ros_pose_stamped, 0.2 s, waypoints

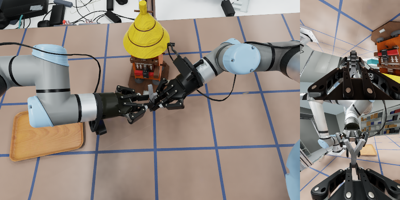R 426 -8 195, -43 84 -34, 90 40 -16, 16. L 423 12 236, 27 -83 -49, 90 40 -16, 32. Camera 166 -19 798, 42 4 -91, -3 -100 -5
right_pose: {position: {x: 0.4259, y: -0.0079, z: 0.1953}, orientation: {x: -0.484, y: -0.658, z: -0.256, w: 0.516}}
right_gripper: {position: 0.0156}
left_pose: {position: {x: 0.4234, y: 0.0121, z: 0.2360}, orientation: {x: 0.437, y: 0.745, z: -0.332, w: 0.379}}
left_gripper: {position: 0.0321}

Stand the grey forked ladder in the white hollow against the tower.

right_pose: {position: {x: 0.4260, y: -0.0078, z: 0.1953}, orientation: {x: -0.485, y: -0.658, z: -0.256, w: 0.516}}
right_gripper: {position: 0.0000}
left_pose: {position: {x: 0.4257, y: 0.0087, z: 0.2341}, orientation: {x: 0.437, y: 0.745, z: -0.330, w: 0.379}}
